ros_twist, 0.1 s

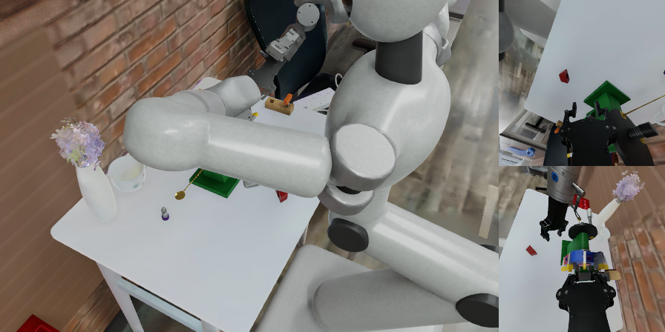R 377 -133 231, 29 71 -65, 91 1 42, 24. L 304 11 130, -2 -22 -97, 77 62 -16, 47. Camera -76 710 983, 32 -60 -73, -88 -47 0

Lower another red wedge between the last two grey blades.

right_twist: {linear: {x: -0.001, y: -0.023, z: 0.016}, angular: {x: -0.02, y: -0.02, z: -0.03}}
right_gripper: {position: 0.024}
left_twist: {linear: {x: 0.000, y: 0.000, z: 0.000}, angular: {x: 0.00, y: 0.00, z: 0.00}}
left_gripper: {position: 0.048}
